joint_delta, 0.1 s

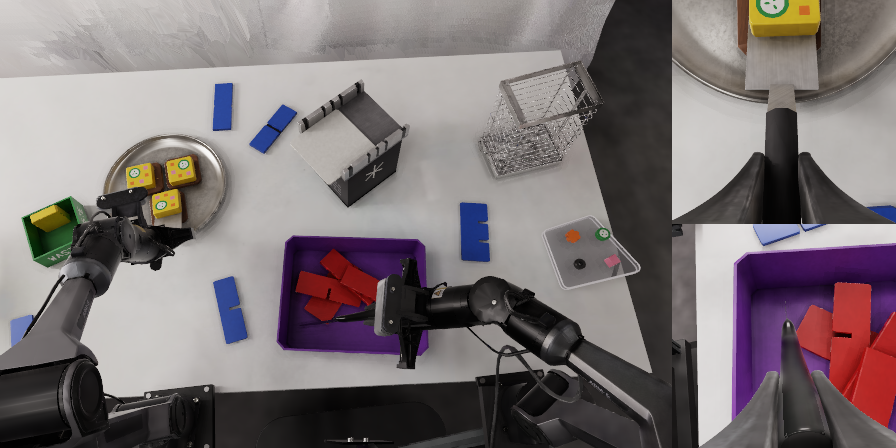R joints 39 69 -30 60 37 -91, 145 -48 147, 9 69 -72, 99 -11 2, 16. L joints 13 86 -44 -1 36 -4, 300 336 101, 30 6 -95, 21 -98 1, 18. Camera -2 0 906, 38 1 -93, -4 -100 -2

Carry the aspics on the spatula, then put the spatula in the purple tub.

R523547519378462589484 L499432567495500498482
